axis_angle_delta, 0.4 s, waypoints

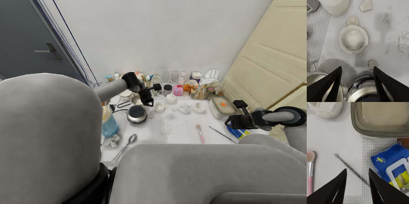R 333 -375 90, 43 0 -90, 1 -100 0, 39. L 486 78 99, 11 -40 -91, -96 -27 0, 58. Base. Camera 61 59 542, 69 0 -72, 1 -100 0

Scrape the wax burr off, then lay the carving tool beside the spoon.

right position: -1.3 -0.5 -1.9; rotation: -0.16 0.32 0.93 24.0; gripper: 2.4
left position: 0.0 0.0 0.0; rotation: -0.13 0.24 0.96 0.1; gripper: 6.0
base: 0.0 0.0 0.0
